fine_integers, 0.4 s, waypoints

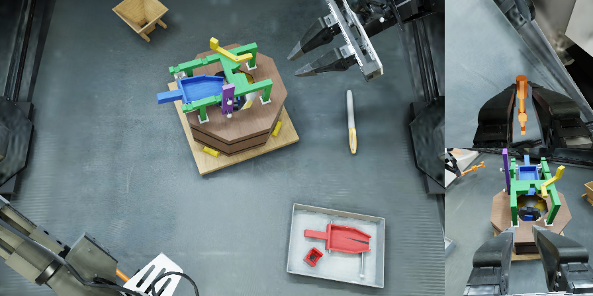R 86 -127 178, -30 86 -42, 95 32 -1, 23. L -264 131 49, 8 12 -99, -80 60 1, 13. Camera -247 -8 722, 33 1 -94, 0 -100 0
8627,-12650,17808,-12205,-16985,-7744,2307,-26380,13117,4857,-13453,26922,1077,1320

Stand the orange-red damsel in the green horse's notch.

8625,-12651,17809,-12203,-16985,-7743,2416,-18917,9363,15697,-17909,29182,-816,0
